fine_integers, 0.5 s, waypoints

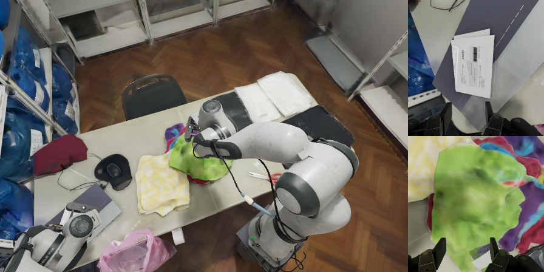R 477 -330 201, 9 4 -100, 67 -74 3, 64. L 515 363 165, 37 38 -85, -60 -60 -53, 50. Camera 65 -8 1217, 39 -31 -87, -62 -79 0
47700,-32972,20104,-29192,-11338,-1479,6397,51544,36315,16543,-24115,9950,-2797,4957

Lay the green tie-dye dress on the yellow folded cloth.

52297,-32533,15431,-28263,-13680,-2,6200,51731,36206,16567,-24175,9960,-2876,4994
